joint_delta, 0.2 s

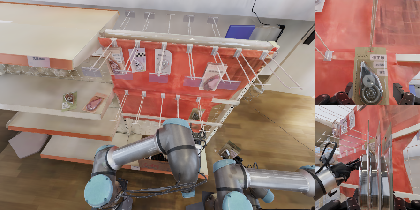R joints -1 -8 118 81 48 -184, 311 -414 558, 67 72 15, 74 -67 -6, 49. L joints 11 -33 111 -145 28 63, 478 -194 659, 90 0 43, -1 -100 3, 72. Camera -66 57 1478, 64 4 -77, 10 -99 3

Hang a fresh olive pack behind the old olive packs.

R500500500500500500486 L393415628389402594501
